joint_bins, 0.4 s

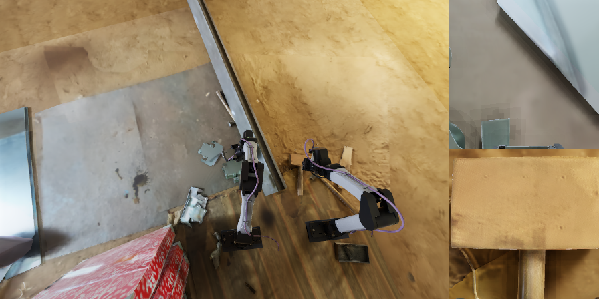R joints 7 100 49 -18 7 19, 352 -204 137, 36 -8 -93, -21 -98 0, 49. L joints -11 148 107 -56 -36 -118, 456 245 75, 2 60 -80, 96 20 18, 16. Camera 147 304 1204, 30 -3 -95, -10 -100 0

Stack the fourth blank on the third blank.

128 128 128 128 128 128 139 128 127 128 127 128 129 0
